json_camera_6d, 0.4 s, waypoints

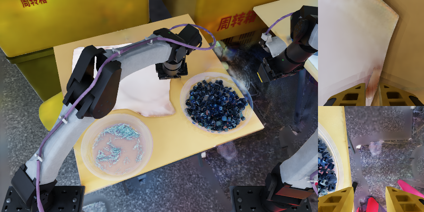R 348 -96 777, -10 31 95, 95 -26 18, 31. L 39 -114 880, -1 16 99, 99 -10 3, 10. Camera 716, 1 -52 -86
{"right": {"position": [0.348, -0.096, 0.777], "rotation": [-0.307, -0.914, 0.264, 0.947, -0.265, 0.185], "gripper": 0.031}, "left": {"position": [0.039, -0.114, 0.880], "rotation": [-0.099, -0.983, 0.156, 0.995, -0.095, 0.030], "gripper": 0.010}}

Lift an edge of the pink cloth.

{"right": {"position": [0.354, -0.118, 0.713], "rotation": [-0.202, -0.958, 0.203, 0.976, -0.180, 0.120], "gripper": 0.056}, "left": {"position": [0.036, -0.117, 0.872], "rotation": [-0.102, -0.981, 0.165, 0.995, -0.100, 0.019], "gripper": 0.000}}
